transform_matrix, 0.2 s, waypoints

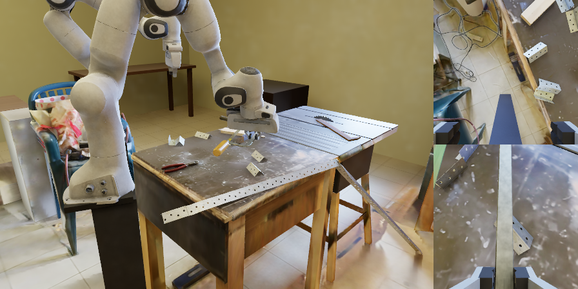R 550 -213 115, 20 23 -95, 78 -62 1, 16. L 330 282 309, -3 -1 -100, 1 -100 1, 78. Camera 42 -1251 521, 30 88 -36, 95 -32 0
right matrix: 0.593 0.781 0.196 0.550 0.747 -0.624 0.228 -0.213 0.300 0.011 -0.954 0.115; gripper: 0.016
left matrix: 1.000 0.006 -0.027 0.330 0.005 -1.000 -0.011 0.282 -0.027 0.010 -1.000 0.309; gripper: 0.078

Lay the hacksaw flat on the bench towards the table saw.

right matrix: 0.563 0.808 0.176 0.641 0.765 -0.590 0.259 -0.205 0.313 -0.011 -0.950 0.087; gripper: 0.000
